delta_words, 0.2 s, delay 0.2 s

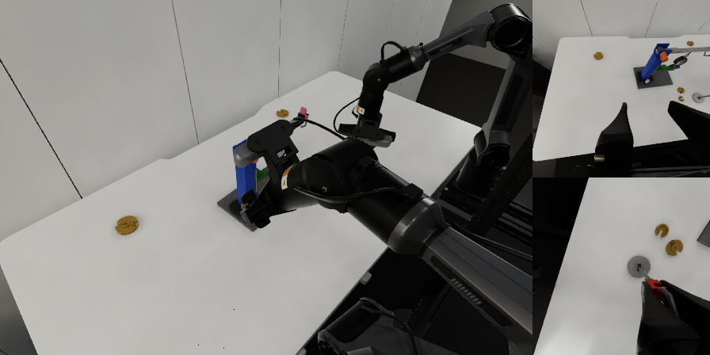R 262 576 687, -3 99 -13, -96 0 29, 17. L -3 395 362, -40 76 51, 76 -3 65, 68. Camera 686, 0 69 72, 100 0 0

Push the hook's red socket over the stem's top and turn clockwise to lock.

R left 1 down 3 near 2 tipleft 1 close 17 L right 0 tipaway 0 open 1
